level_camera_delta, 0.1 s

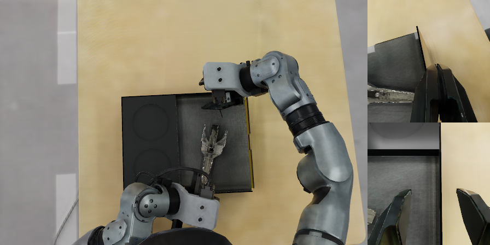R 44 767 204, -71 70 -8, -7 4 100, 45. L 59 760 -11, 76 65 -1, -18 19 -96, 0. Camera 859, 0 98 19, 100 0 0

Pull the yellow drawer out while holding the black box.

R509489499502499504501 L492499501499502500500
